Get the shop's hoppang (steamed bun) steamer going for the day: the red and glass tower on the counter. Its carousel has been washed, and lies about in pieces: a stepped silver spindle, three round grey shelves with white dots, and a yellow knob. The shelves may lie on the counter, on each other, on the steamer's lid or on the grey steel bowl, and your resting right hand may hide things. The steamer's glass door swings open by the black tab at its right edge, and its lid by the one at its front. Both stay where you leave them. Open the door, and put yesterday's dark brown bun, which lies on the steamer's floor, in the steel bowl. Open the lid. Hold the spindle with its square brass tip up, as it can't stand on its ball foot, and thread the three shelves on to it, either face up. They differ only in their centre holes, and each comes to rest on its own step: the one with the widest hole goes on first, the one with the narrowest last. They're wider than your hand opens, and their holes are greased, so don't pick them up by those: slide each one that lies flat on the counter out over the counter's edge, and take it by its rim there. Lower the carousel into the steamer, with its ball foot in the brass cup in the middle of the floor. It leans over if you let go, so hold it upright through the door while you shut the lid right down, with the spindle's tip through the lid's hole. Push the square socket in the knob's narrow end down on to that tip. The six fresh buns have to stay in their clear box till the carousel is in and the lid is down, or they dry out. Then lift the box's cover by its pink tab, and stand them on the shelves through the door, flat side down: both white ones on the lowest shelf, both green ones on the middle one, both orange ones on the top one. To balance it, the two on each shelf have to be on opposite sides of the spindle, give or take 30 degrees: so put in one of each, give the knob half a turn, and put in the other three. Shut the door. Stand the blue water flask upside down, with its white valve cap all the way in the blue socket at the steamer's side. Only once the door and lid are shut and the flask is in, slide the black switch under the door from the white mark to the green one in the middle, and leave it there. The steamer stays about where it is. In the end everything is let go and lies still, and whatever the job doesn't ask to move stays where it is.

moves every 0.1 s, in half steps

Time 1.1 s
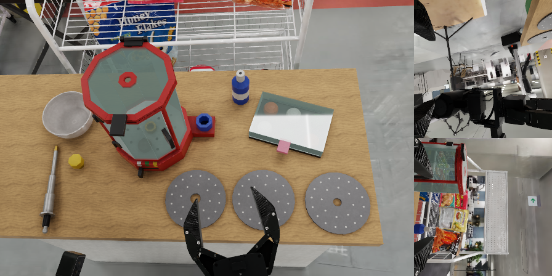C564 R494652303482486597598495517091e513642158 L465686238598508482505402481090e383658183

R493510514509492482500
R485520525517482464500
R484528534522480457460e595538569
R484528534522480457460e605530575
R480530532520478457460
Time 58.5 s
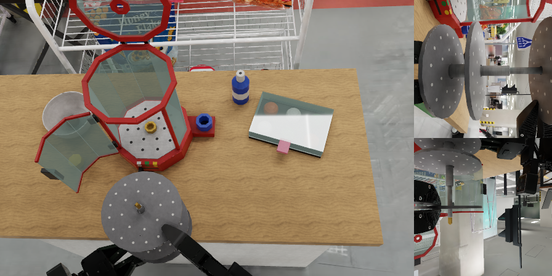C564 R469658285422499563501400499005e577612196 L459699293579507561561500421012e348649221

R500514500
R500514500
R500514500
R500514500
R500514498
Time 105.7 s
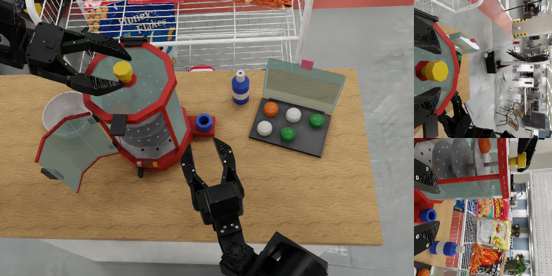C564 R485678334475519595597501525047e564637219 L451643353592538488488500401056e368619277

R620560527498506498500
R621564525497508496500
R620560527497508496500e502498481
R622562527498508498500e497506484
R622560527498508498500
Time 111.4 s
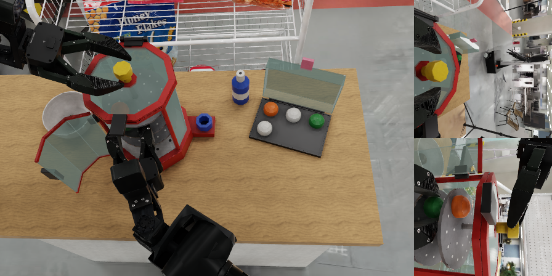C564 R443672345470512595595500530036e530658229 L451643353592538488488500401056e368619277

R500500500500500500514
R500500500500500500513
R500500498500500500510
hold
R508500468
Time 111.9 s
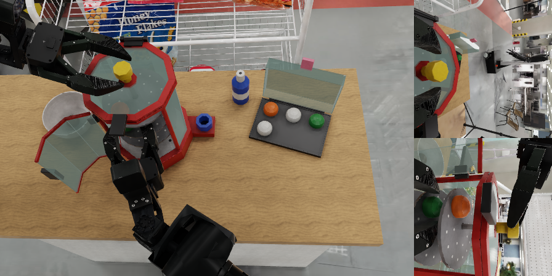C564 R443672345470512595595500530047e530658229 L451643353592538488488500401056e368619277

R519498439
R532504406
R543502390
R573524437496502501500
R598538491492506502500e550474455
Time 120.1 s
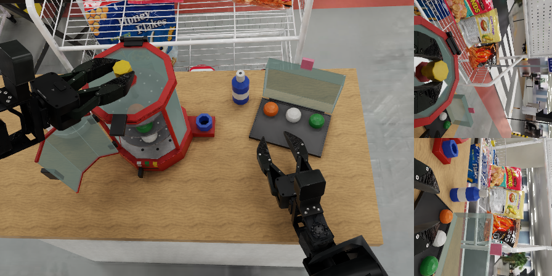C564 R525698346479520596598500521047e558644211 L449643355562538569574501433030e363645252

R627522534498506498500 L500500498500458498490
R616518532498506498500 L500500498500458498490
R602516529498506498500 L500500498500458498490
R571510521 L499500496500460498490
R550506515 L499500496500460500490
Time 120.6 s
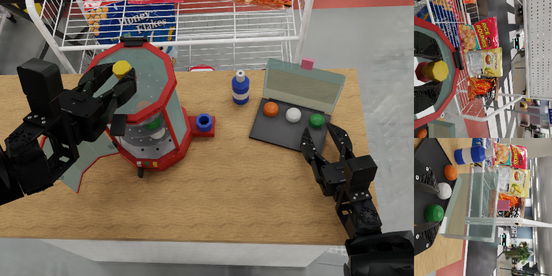C564 R548702353482522596598500518047e557644216 L448642355531538587594500466030e383655247

R522504506 L500502498500458500490
R509500502 L500502498500458498490e560506492
L502504498498476498527e513498506
L504504497498496502527
L500500500500500502522
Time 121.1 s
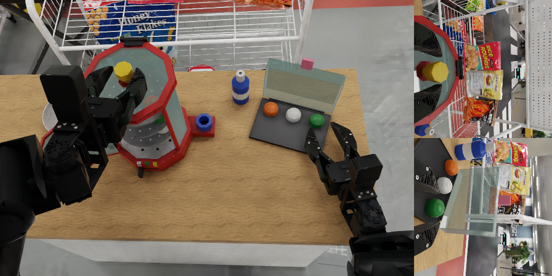C564 R550702353483522596598500518047e557645217 L448643354511538592599500488050e391656246

L502500498500500500510
L504500499500524500500e417482523
L504500499500550500500e362466533
L485496507503556504500
L493494504502558502500
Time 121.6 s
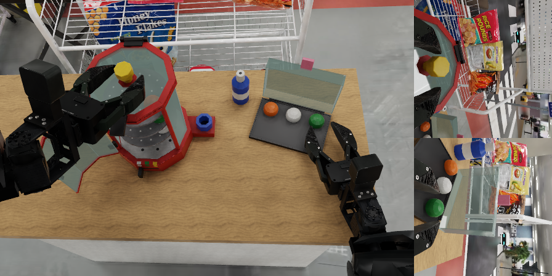C564 R550702353483522596598500517047e557645217 L451643353544538581588499453056e371649251

L491496504502558502500
L487500505503556504500
L491504504501558504500
L495504503501558504500
L491504504500556502500
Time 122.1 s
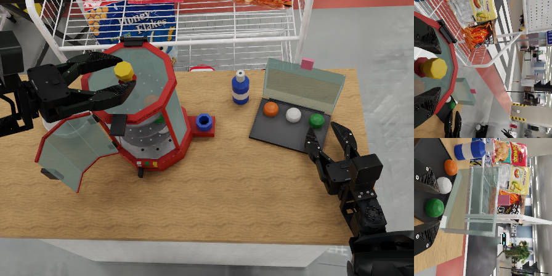C564 R550702353483522596598500517047e557645217 L451642353581537546550499413056e352633258

L495506503500558502500
L493508505501558504500
L495504505501558504500
L497504505500550502500
L497504507500542502500e575472559
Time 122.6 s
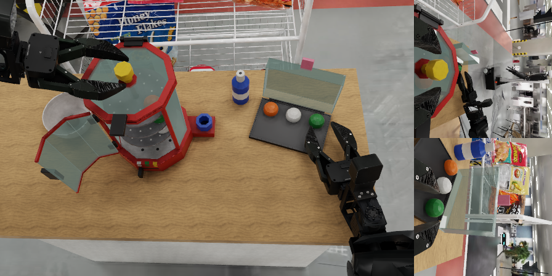C564 R550702353483522596598500517047e557645217 L451642353593538503503501400056e358622270

L499504504498530502500
L501498506498518500500
L499498504500508500500
hold
hold
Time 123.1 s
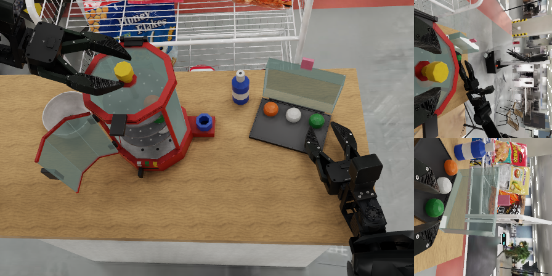C564 R550702353483522596598500517047e557645217 L451642353592538488487500401056e368619277

hold
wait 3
L500502500500500500466
L500502500500500500466
L500500500500500500473
L500500500500500500488
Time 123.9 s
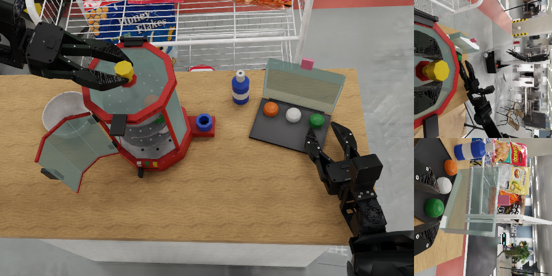C564 R550702353483522596598500517047e557645217 L451643353592538488487500401031e367619276

L500500500500500500491
L500500500500500500491
L500500500500500500491
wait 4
L500500502500482500490
L499500504500466500490
L498500500502460500490
L498500500502460500490
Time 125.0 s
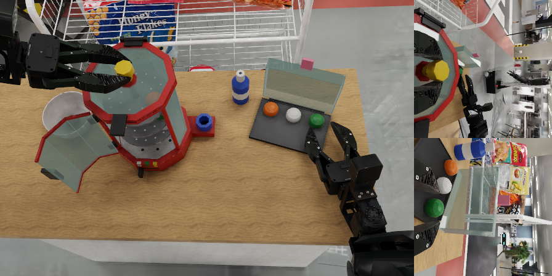C564 R550702353483522596598500517047e557645217 L451643354592539506507500400031e358624270

L498500500500460500490
L498500500500460500490
L498500500502458500490
L496500501502458500490
L496500501500460498490
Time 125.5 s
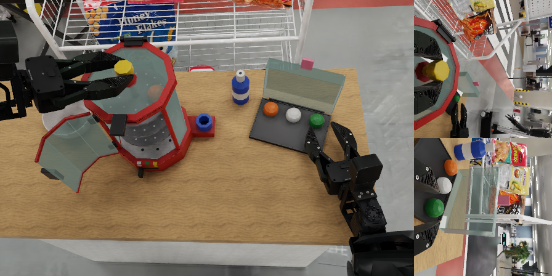C564 R550702353483522596598500517047e557645217 L450643355583539541544501410031e352632259

L498500498500460498490e526554468
L498500498500460500490e539558470
L498500498500460498490
L498500498500460498490
L498500498500460498490
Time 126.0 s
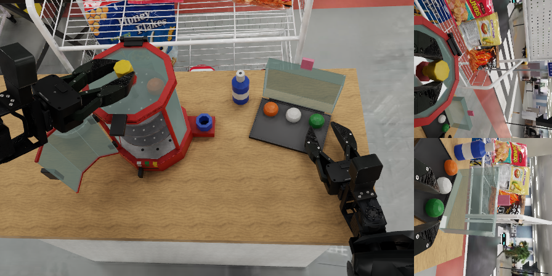C564 R550702353483522596598500517047e557645217 L449643355560538571576501435031e364646251

L498500498500460498490
L498500498500460498490
L498500498500460498490
L500500498500460498490
L500500498500464500490
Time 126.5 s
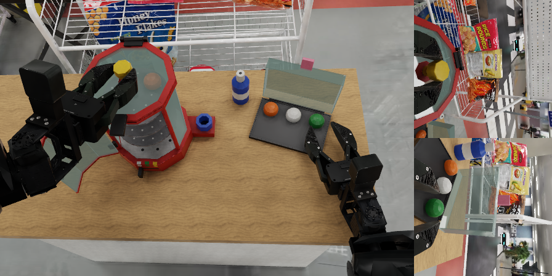C564 R550702353483522596598500517047e557645217 L449643355533538587593500464031e383655247

L500500498500470500490e540506496
L500500498500480498490e511498504
L502504498498488500490
L500502500500494500490
Le495498505
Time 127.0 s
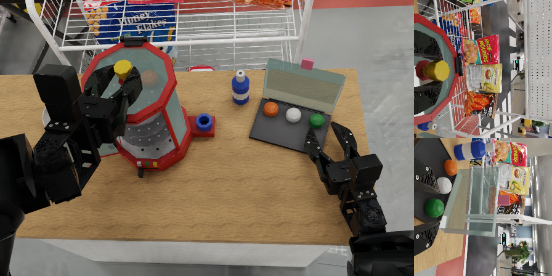C564 R550702353483522596598500517047e557645217 L449642354518538591598500481031e389656246

Le491496506
hold
hold
hold
R497514517 L498500498498498502526
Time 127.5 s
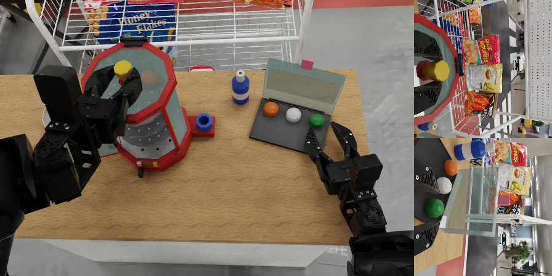C564 R550702354483522596598500518047e556645217 L448643354517538591598500481033e388656246

R496528531 L500500498498498500526
R496532533 L502498500500500500521e474492513
R501528528 L496500501500500500509e462488516
R502516518498502498480 L478476470504506501500
R504506507498502498480 L465448436506510499500
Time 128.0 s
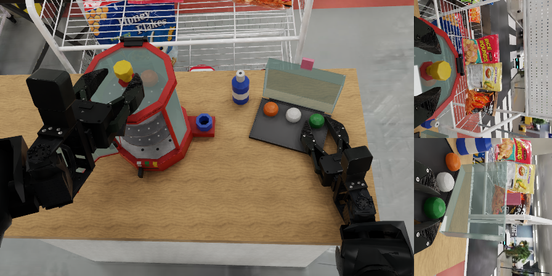C564 R549708360483522596599500517043e550649225 L448641352519538591598500479055e383655248

R500502500500500500484 L422464454512520498500
R500504498500500500491 L391494487518532497500e312468423
R483462485500500500491 L364520513512530500460e307442412
R464420474500498500492 L373526519506534499460
R419418469504492501490 L385550519499536496460
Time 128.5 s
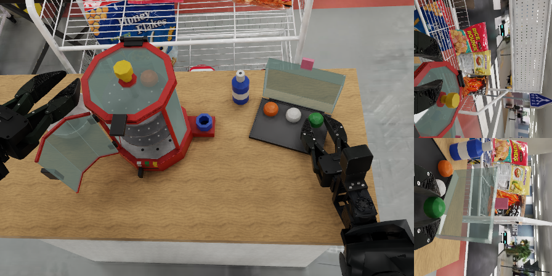C564 R547701357484523596599500516036e556645219 L426637348547526584587498451031e346645231

R381446466507490503490 L395576515495538497469
R367470457505490503490 L423602493495542495482
R373470456505492503490 L439614479497542495492
R375466455503492504490e489510465 L462626461499542496500e514518489
R375468453502492502490e484514469 L473624454502540498500e529532502
